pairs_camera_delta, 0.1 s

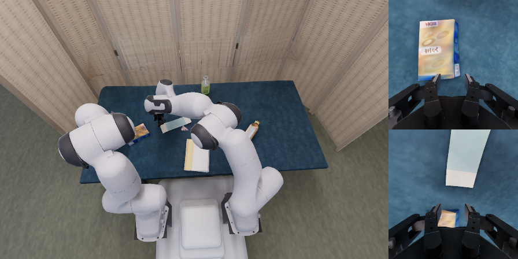R -242 -50 1288, -28 62 73, 51 74 -43, 44. L -441 63 1239, 31 31 90, 51 74 -43, 44. Camera 1174, -2 -50 -87

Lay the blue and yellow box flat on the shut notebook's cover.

R: position x=-25 y=-5 z=+14 rotation rx=+0.0 ry=-0.6 rz=-2.0 | L: position x=-20 y=-2 z=+4 rotation rx=-0.4 ry=-0.3 rz=-1.6 grip=+1
